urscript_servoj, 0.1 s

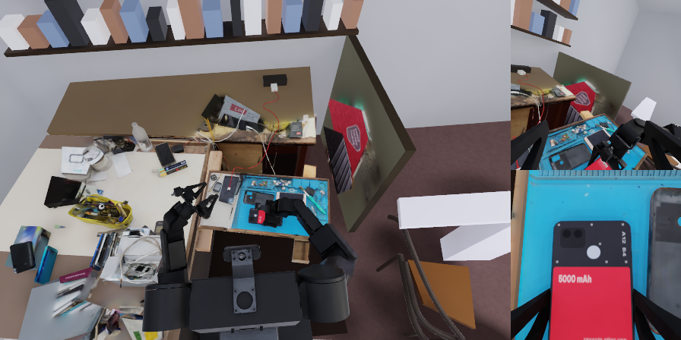R joints -29 24 37 -79 -29 51 55, 428 -93 8, 16 49 -86, 98 -20 7, 76. L joints 11 -11 6 112 66 -29 -51, 417 125 316, 59 -79 15, -79 -52 33, 96. Camera -116 -31 1218, 56 -3 -83, -8 -100 -2
servoj([-0.4980, 0.4212, 0.6441, -1.3704, -0.5096, 0.8969, 0.9550]) # right
rq_move(62) # right
servoj([0.2003, -0.1939, 0.1038, 1.9529, 1.1580, -0.4995, -0.8853]) # left
rq_move(11) # left

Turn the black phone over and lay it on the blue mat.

servoj([-0.4962, 0.4218, 0.6447, -1.3627, -0.5069, 0.9057, 0.9412]) # right
rq_move(96) # right
rq_move(9) # left
